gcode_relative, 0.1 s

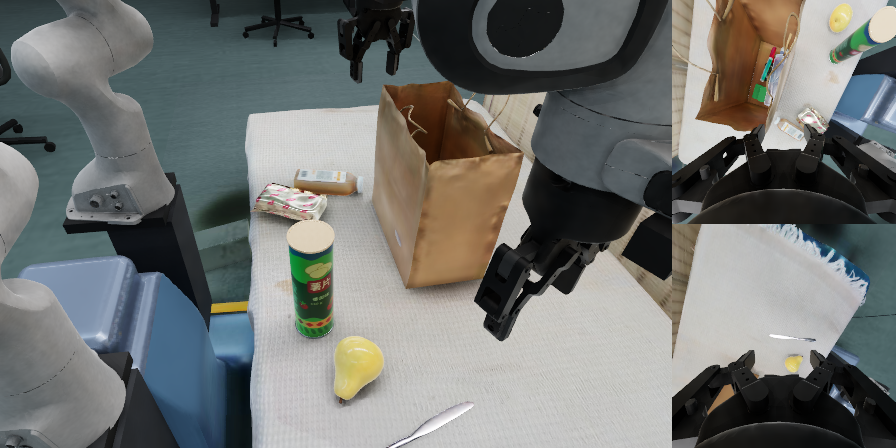R 538 -371 318, -1 0 -100, -89 -45 1, 85. L 495 142 330, 0 1 -100, -93 -37 0, 61. Camera 330 -603 636, 10 75 -65, 99 -13 0

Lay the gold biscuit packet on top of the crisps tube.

T1 G91 G1 X0.0 Y0.0 Z0.0 A0.0 B0.0 C0.0 S85.0
T2 G91 G1 X-18.1 Y5.1 Z-18.6 A0.0 B0.3 C4.1 S80.0
